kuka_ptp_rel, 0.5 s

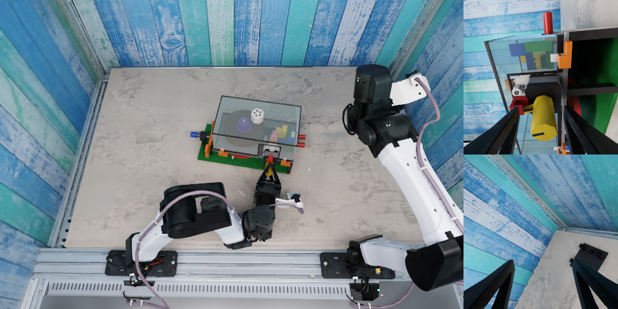R joints 16 70 72 -26 50 61, 364 -333 359, 78 -57 -27, -58 -49 -65, 60. L joints -78 124 45 80 -68 96, 241 -63 113, 98 -17 1, 2 6 -100, 45. Camera -177 29 949, 49 2 -87, 2 -100 -2

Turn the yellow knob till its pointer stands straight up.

L: PTP_REL {A1 -0.13, A2 -0.07, A3 0.00, A4 -0.08, A5 -0.13, A6 0.01}
L: GRIP(45.4)
